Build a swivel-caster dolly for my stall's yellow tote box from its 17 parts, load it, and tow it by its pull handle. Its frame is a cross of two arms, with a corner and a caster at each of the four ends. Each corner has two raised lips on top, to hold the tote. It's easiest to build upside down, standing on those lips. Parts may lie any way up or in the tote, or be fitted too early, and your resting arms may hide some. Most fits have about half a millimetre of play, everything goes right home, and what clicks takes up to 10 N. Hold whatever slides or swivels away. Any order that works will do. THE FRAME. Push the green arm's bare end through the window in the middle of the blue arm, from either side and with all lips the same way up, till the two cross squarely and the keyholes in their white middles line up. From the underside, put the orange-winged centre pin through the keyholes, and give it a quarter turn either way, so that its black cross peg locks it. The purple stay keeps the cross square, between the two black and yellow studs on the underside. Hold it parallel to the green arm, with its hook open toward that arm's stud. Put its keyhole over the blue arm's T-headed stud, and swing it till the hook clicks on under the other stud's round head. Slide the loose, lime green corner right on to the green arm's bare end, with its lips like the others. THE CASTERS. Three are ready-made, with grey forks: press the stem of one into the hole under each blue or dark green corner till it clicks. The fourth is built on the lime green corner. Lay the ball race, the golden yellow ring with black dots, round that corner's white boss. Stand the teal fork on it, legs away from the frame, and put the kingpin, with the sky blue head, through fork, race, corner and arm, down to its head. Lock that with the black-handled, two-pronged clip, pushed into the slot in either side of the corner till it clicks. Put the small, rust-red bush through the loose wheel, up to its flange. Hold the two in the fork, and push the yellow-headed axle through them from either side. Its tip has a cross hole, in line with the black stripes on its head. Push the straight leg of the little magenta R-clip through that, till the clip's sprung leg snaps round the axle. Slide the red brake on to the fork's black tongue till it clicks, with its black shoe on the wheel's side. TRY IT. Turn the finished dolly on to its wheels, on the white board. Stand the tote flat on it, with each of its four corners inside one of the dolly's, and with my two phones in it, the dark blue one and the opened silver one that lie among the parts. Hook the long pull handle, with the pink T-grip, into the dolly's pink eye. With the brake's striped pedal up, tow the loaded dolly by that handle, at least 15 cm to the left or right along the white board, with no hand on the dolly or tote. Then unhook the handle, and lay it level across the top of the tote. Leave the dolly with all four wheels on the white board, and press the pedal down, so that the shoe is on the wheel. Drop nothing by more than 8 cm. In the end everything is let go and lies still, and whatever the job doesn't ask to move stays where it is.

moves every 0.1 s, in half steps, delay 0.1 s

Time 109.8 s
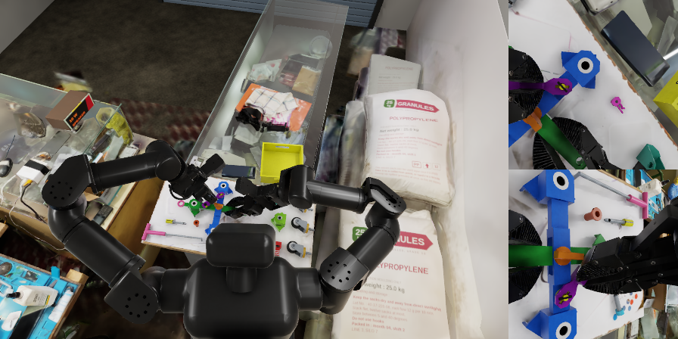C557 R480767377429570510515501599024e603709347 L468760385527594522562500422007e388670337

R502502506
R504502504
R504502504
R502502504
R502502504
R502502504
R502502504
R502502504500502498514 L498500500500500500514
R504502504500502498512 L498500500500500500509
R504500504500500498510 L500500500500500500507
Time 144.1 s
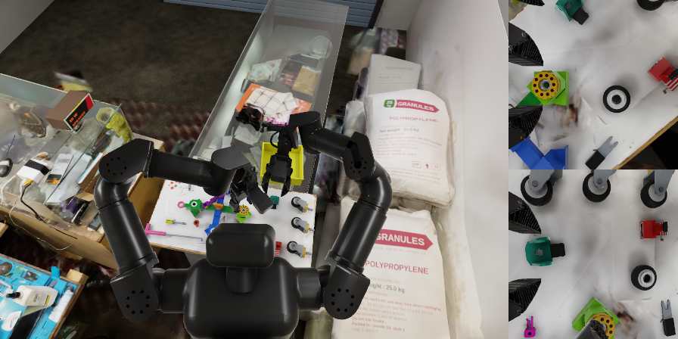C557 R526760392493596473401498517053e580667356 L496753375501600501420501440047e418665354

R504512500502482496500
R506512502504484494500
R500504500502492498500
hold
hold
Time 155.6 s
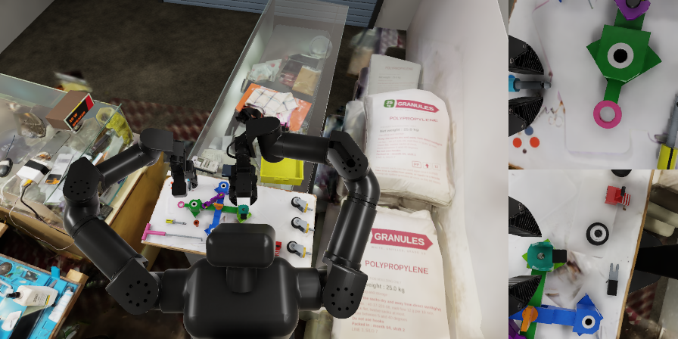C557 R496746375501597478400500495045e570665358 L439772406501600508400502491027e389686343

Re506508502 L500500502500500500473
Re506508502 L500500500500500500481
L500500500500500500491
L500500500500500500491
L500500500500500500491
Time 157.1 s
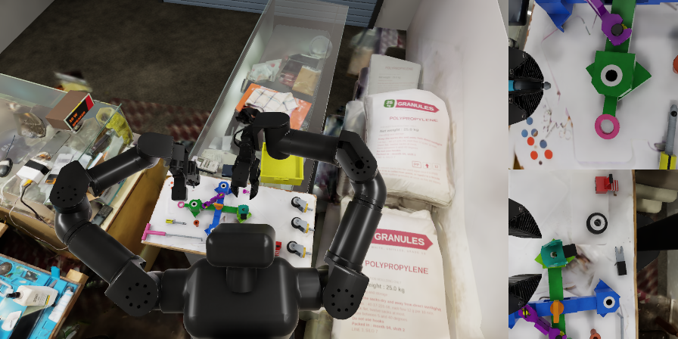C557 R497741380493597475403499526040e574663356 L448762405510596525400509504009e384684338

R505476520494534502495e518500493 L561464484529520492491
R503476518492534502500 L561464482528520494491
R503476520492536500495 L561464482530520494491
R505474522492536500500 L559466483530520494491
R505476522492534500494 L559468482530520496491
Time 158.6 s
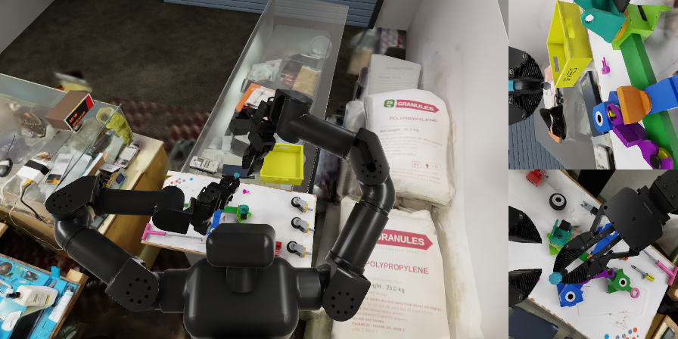C557 R500725395470590469455515588030e577658353 L488739395537554576413492548009e382690337

R500492506496512500500 L518492493510504501491
R502492508496510498500 L521490491510504501491
R500494506496508500500 L517494491508504500491
R500496506498508500500 L514494493506502500491
R502496506498508500500 L512494495506502500491
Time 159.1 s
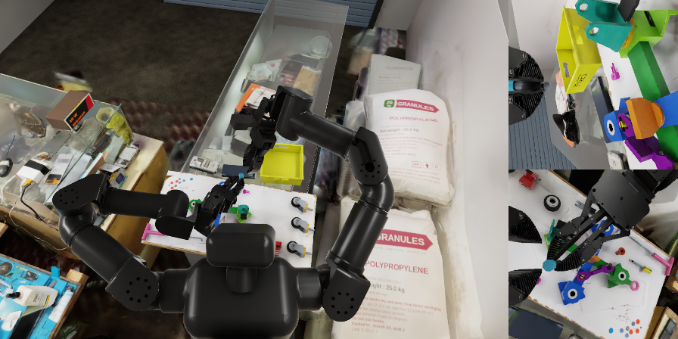C557 R500723396467589469463519591030e576658353 L492737394538547579414487549009e384691340

R500494506496508500500 L514494495508504498491e506514506
R500494506496506500500 L512496495506502498491e504516506
L508498494
L504496496
hold
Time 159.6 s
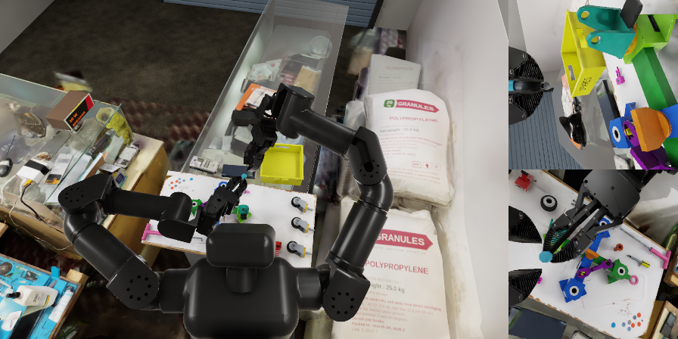C557 R500722397466589468467520592030e576658353 L495736393540544581415486550009e386693341

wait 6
R494516494
R489530489
R489534487496498500500
R492524492
R492520494
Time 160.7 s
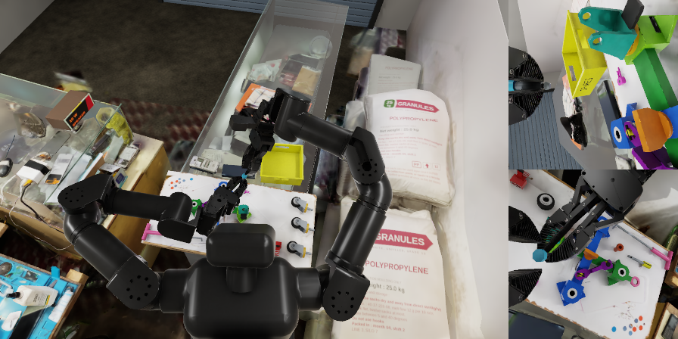C557 R498728395466588467467522592030e575659354 L495736393540544581415485550009e386693341

R492516494
R492516492
R494514494
R494514494
R496510496
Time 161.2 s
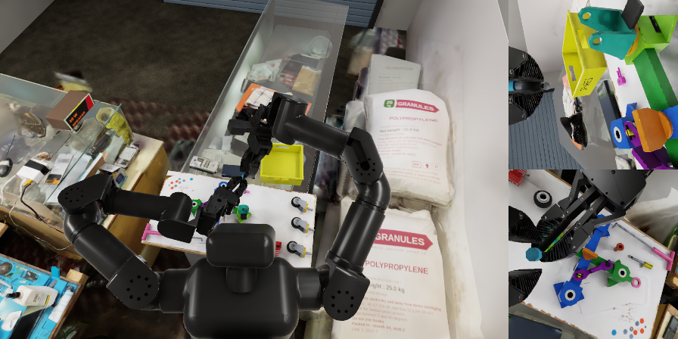C557 R497731394466588467467522592030e575660355 L495736393540544581415485550009e386693341

R496508494
R496510496
R496508496500500500470
R498504498500500500470
R500500498500498500480
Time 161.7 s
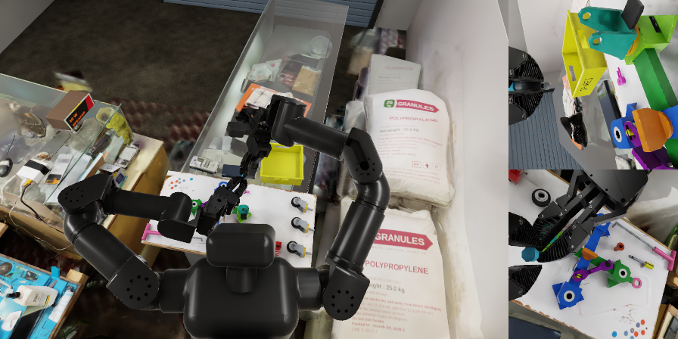C557 R496732394466588467467522592018e575661355 L495736393540544581415485550009e386693341

R500500500500498500484
R500502500500498500484
R500502500500500500484
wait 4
L500500500500500500514
L500500500500500500512
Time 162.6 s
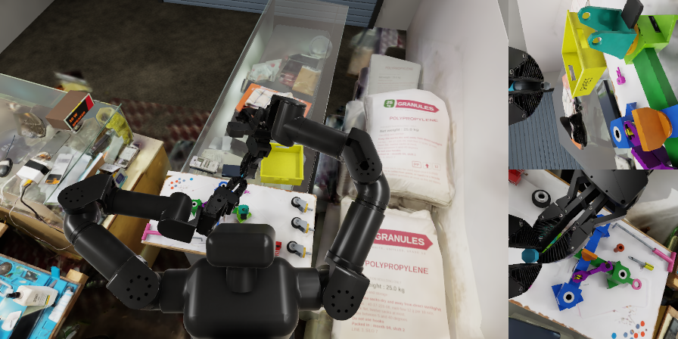C557 R496732393466588466467522592016e575661355 L495736393540544581415485550010e386693341

L500500500500500500510
hold
hold
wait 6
R500500502 L494496492
R502502506 L491490481
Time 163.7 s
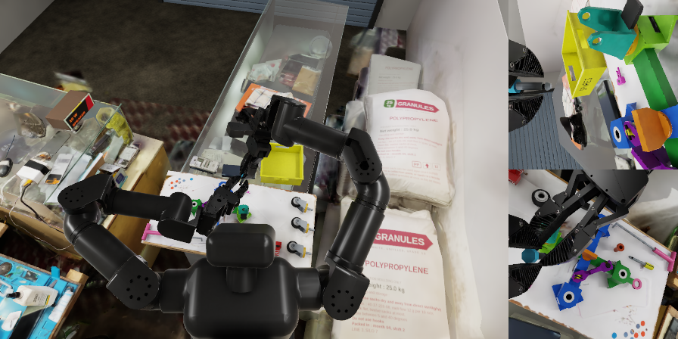C557 R496733393466588466467522592016e575661355 L494736392540544581415485550020e385692340

R505506512 L481488479492498498500
R509508517 L473490482486496493500
R513502511502500498490 L470492498479492487500
R516494503504502498490 L469500508471488482500
R512492499 L467498518473484482500
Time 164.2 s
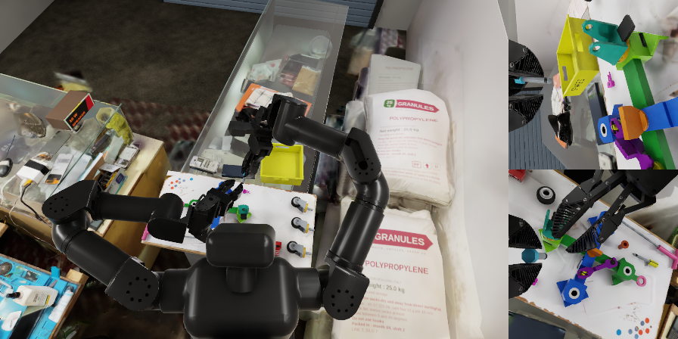C557 R499733396467589468467521592016e575661355 L488735389540554574412501547020e379691333

R506494500502502498490 L467502518473484484500
R504496498 L467502518471484484500
R502496498 L467500518471484486500
R504496498502500500490 L467500518473482486500
R504496500 L467500518473482486500e491508485
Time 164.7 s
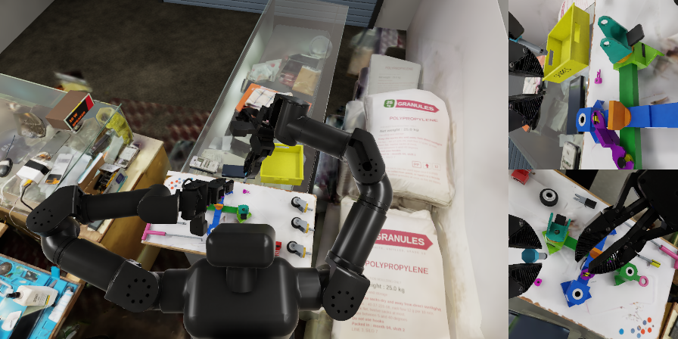C557 R500732395468589469468520592016e577660354 L480737392538567563408524530020e375690327

R504496500502502498490 L467502516471482488500
R504496498 L469504516471480488500
R504494498 L469504518473478488500
R504496498502500500490 L467502518473478488500
R504496498 L467502518473478490500
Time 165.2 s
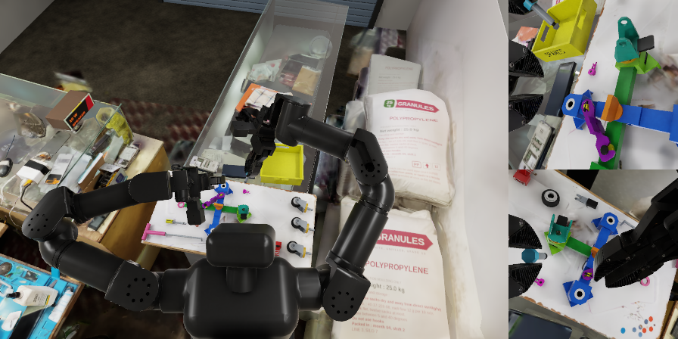C557 R501731395469590471468519593016e578659353 L473739395536579549408539505020e374691325

R504496498502502500490 L467502516472478492500
R504496498 L469502516470478492500
R504494498502500498490 L469502516472478492500
R504494498 L469502518472476494500
R504494498 L469502516472476494500
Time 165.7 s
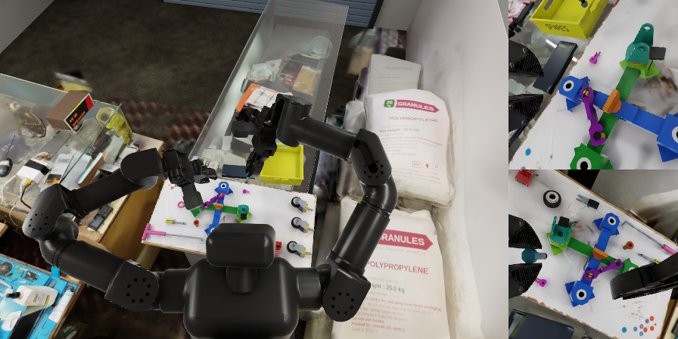C557 R502730394469591472469518593016e579657351 L464740397533588533413542476020e375690326

R519482489508504494490 L469502516474476494500
R533466480515506491490 L469504514472476496500
R528470464519508485490 L469504514472474498500
R521488455519512481490 L469504516474474498500
R497518454515510481490e487478487 L473506512476478499500
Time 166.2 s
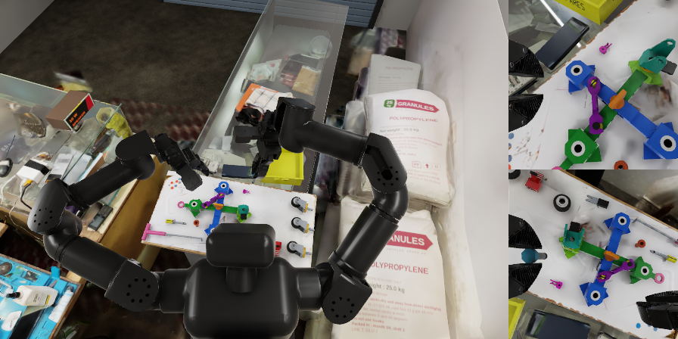C557 R508726388478596485478510597016e581651346 L456741400530594518422534447020e377689330

R478542461511510483490e465494512 L475506511478480501500
R472546462503506484490 L479504509482482501500e509508515
R472546468503508486490 L479504511482482501500e509510515
R468548472505510486490 L481504509480480499500
R474542472503506488490 L483502509484484499500
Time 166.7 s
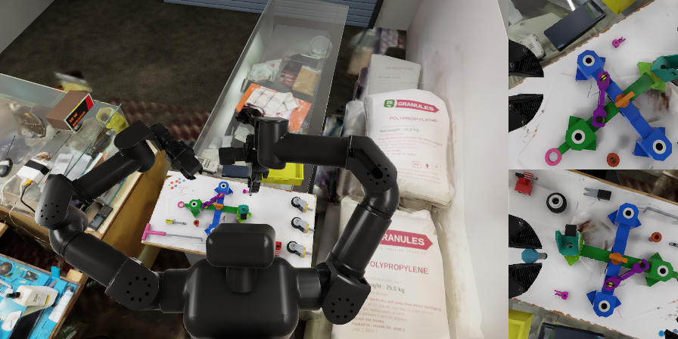C557 R503736381490599494488505599016e573648347 L451742402527596506431523431020e379690333

R475532478503504490490 L483502509486486501500
R479528485502506492490 L486504507486486503500
R481524485502504494490e465512516 L488504505488488501500
R485520489502504494490 L490502505490490501500
R485516489 L490502505492492502500
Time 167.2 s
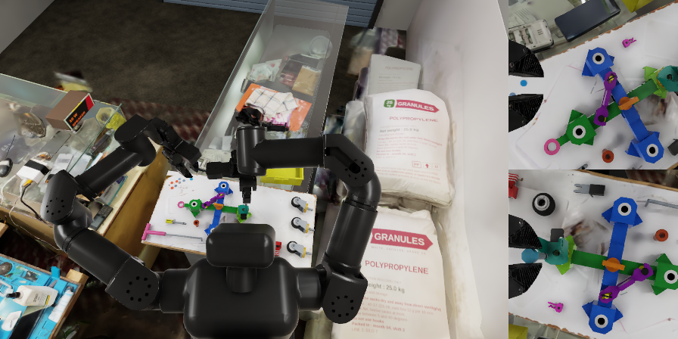C557 R498744376498600497493503600016e563650351 L447743403525597497440514421020e381690336

R488510493 L496502502494496500500
R494504498 L492502504492492500500
L488502505490490501500e510484509
Re492490494 L486504505488488503500e512480509
Re492490492 L486502507488488505500
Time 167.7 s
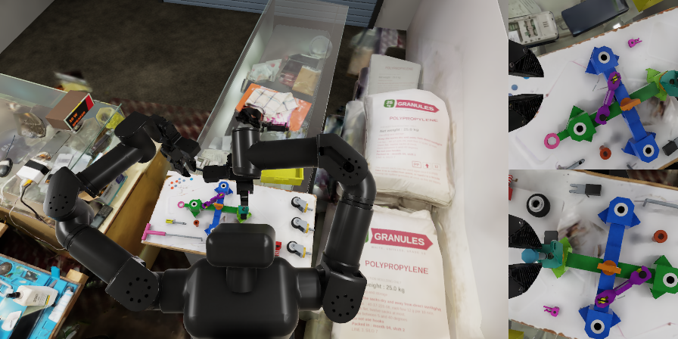C557 R496746375499600497494503600016e560650351 L444743404524597491446506416020e383688338

L488502505490490503500
L494502504496494500500
hold
hold
hold
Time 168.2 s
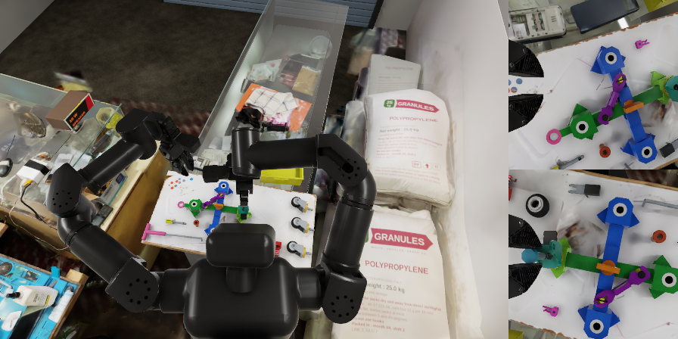C557 R497746375499600497494503600016e560649351 L443743405523597488450501414020e384687339

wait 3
R500502500
R500506500502502500490
R500510500504502502490
R500510498
R502512496
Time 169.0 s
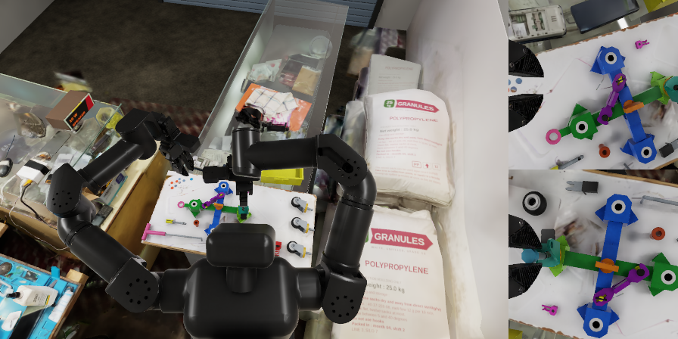C557 R496747375498600499495501600016e560649351 L443743405524596488450501413020e384687339

R502512498
R502514498
R502512500
R502514498
R500516498
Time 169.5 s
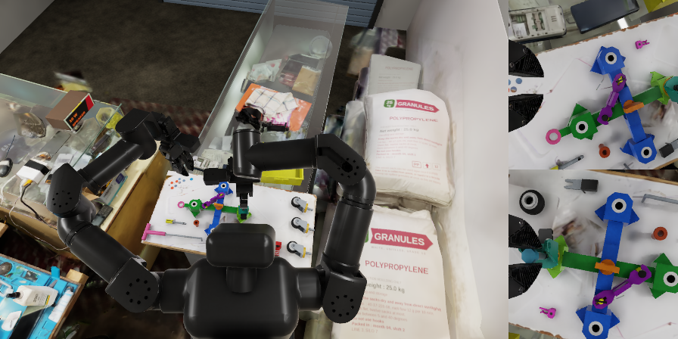C557 R496749375498600499495501600016e560651352 L443743405524596488450501413020e384687339

R502516498
R502518498
R502514498
R500514496
R500516498
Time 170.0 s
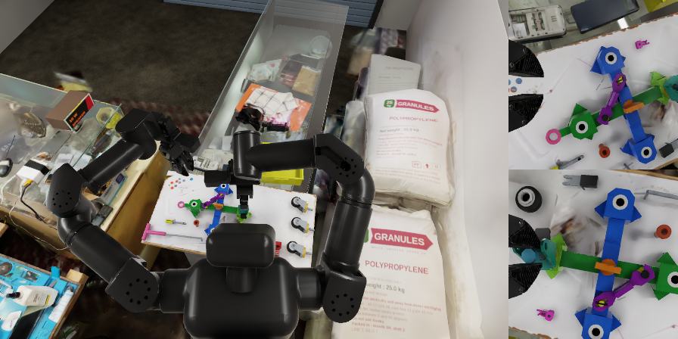C557 R496753375498600499495501600016e560653353 L443743405524596488450501413020e384687339

R500514498
R500514498e505516510
R500516498e505518510
R498512498
R500510500
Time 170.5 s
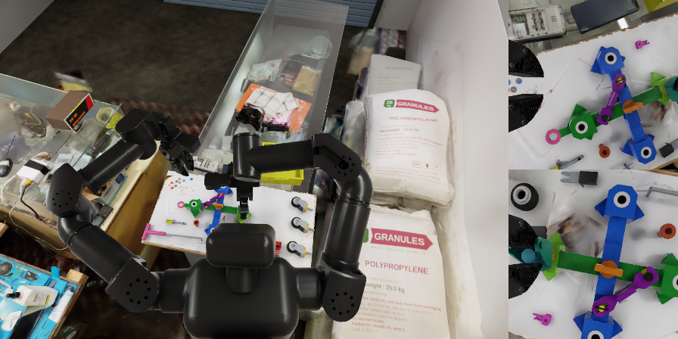C557 R496756375498600499495501600016e560655355 L443743405524596488450501413020e384687339

R500512500
R500512500
R500514500
R500516498
R500514498
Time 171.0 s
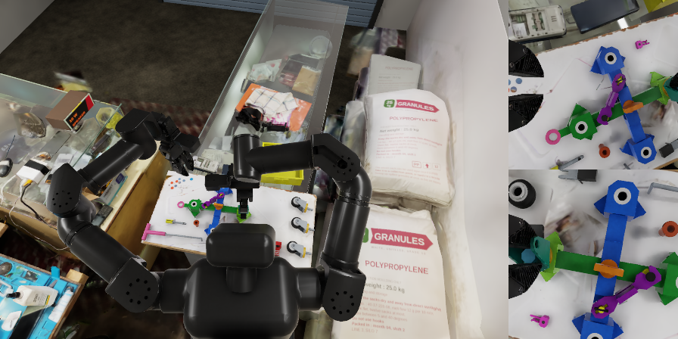C557 R496759375498600499495501600016e560656356 L443743405524596488450501413020e384687339

R500508498
R500504498
R500504498
R500504498
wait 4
R500504498500500500514
R500504498500500500506
hold
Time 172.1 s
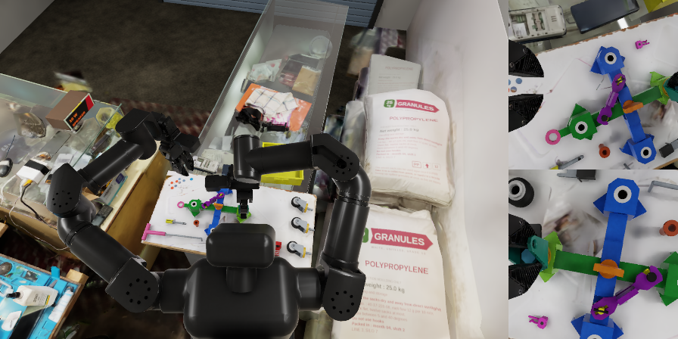C557 R496759375498600499495501600019e560657356 L443743405524596488450501413020e384687339

R502504500
R502504500
R502504498
R502504498
R502504500
R502504500
R502504498
R502504498
R502504500
R502504500
R502504498
R504472500
R504442500
R500424504504494502500
R498426504504488504500
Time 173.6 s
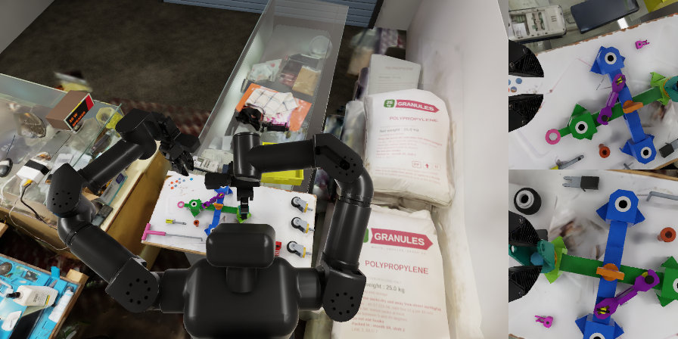C557 R497753374498600498494502600022e561654354 L443743405524596488450501413020e384687339

R496454494504476504500
R495478488504466504500
R495490482502462504500
R495490484504462504500
R497492484504462504500e532508498
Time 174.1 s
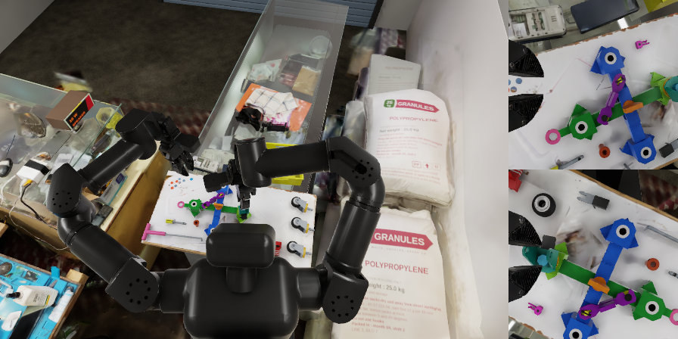C557 R495744372494600499465499594022e568650350 L443743405524596488450501413020e384687339

R497492484504462504500e534510498
R493494482504464506505
R495494484504464504505
R497494484504462502505
R497496486504464504500
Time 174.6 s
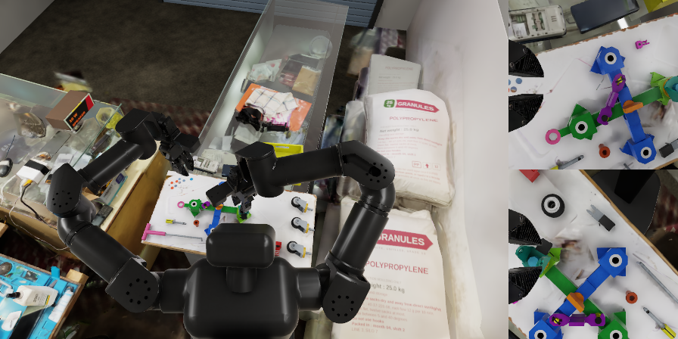C557 R493742368491600500435494575026e575651349 L443743405524596488450501413020e384687339

R499498486504464504500
R499498486506464504500
R497500484506464504500
R497500484506464502500e524522505
R497502484504464502500e522524507
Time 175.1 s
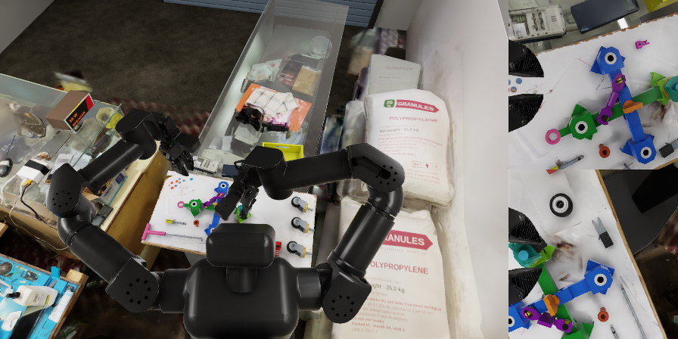C557 R492742364487599502414488549027e581653348 L443743405524596488450501413020e384687339

R493502482504462504500
R495502486506464504500
R497504486506464504500
R497506486506464504505
R497508486506466502505
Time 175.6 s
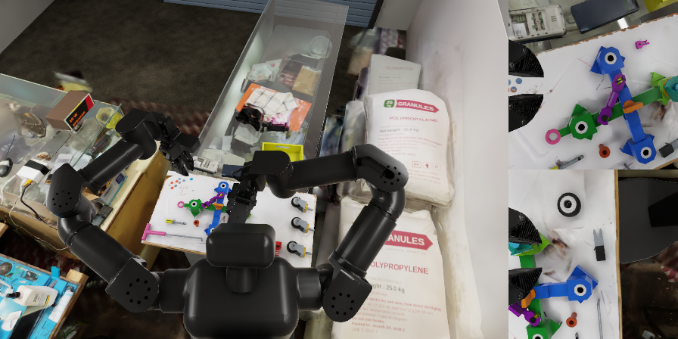C557 R490742360483598502403483515028e584658349 L443743405524596488450501413020e384687339

R497508486508466502505
R495508486508464504500e509526511
R495510486506464504500e507530512
R493510486506464504500
R493508490508464504500
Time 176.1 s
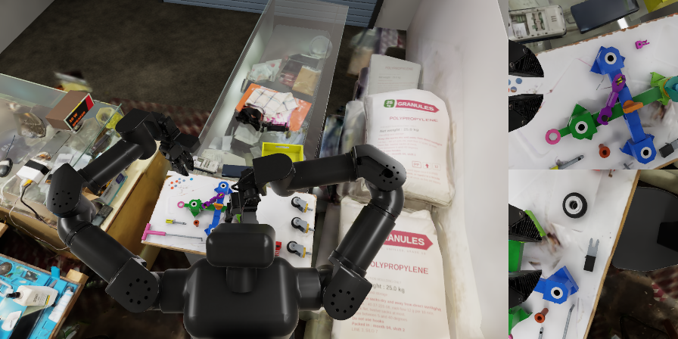C557 R489745356480598502404481480033e585662351 L443743405524596488450501413020e384687339

R491510487510464505500
R491512487510464505500
R491512485508464504500
R491512485510466505500
R491514485510464505500
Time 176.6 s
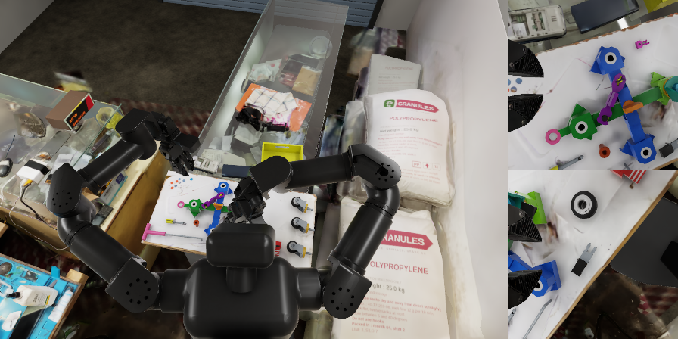C557 R487748353476597503415480451033e584665353 L443743405524596488450501413020e384687339

R493516484510464503500e491524515
R493516488510464503500e489526517
R489518483510464505500
R489518485510466505500
R491518483510464503500
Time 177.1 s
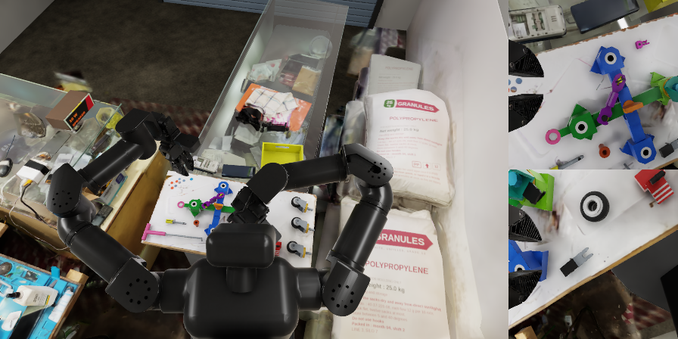C557 R485753348472596503439485422033e581670357 L443743405524596488450501413020e384687339

R491518483512464503500
R491518483512464505500
R493520482512464505500
R493520484510468503500
R493516484508472502500
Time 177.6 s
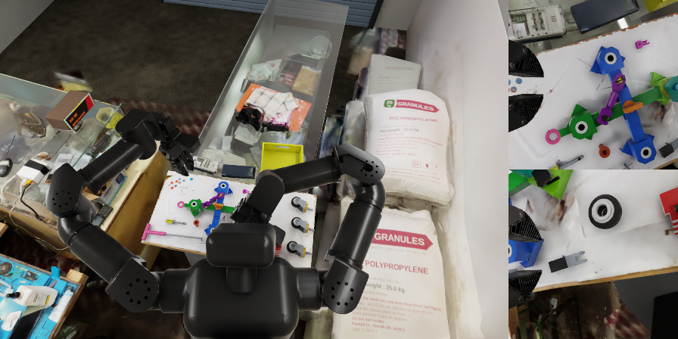C557 R484758345469595504465493407033e578673359 L443743405524596488450501413020e384687339

R493512488508478502500
R496506492504488502500
R496506492504488502500e496518506
R494508492506484502500
R495510490506482502500
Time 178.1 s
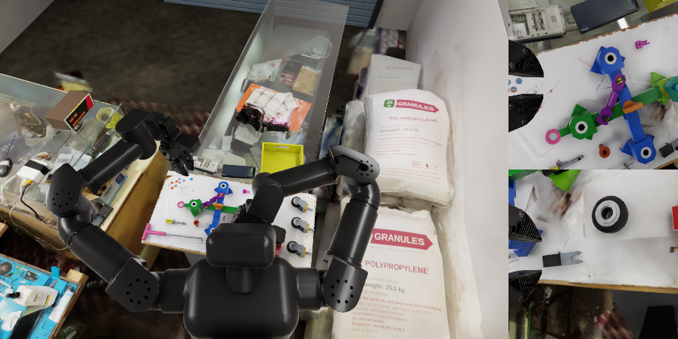C557 R483761343467594504483498402033e576677361 L443743405524596488450501413020e384687339

R495510490506480502500
R496504492504488500500
R496500496
hold
hold
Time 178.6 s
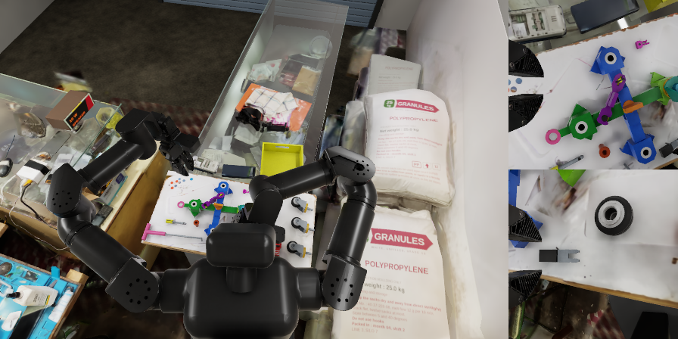C557 R483763341466594504491501400033e574679362 L443743405524596488450501413020e384687339

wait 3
R494512502
R490522503498502502500
R492528500
R492524500
R494520498
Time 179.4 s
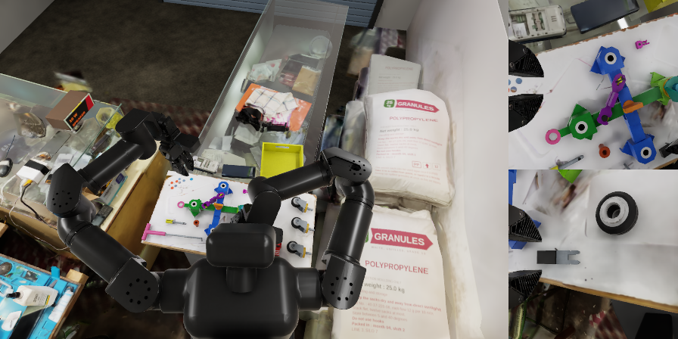C557 R480767342465594504491501400033e573682363 L443743405524596488450501413020e384687339

R496516500
R496516500
R496516502
R496514500
R498512500
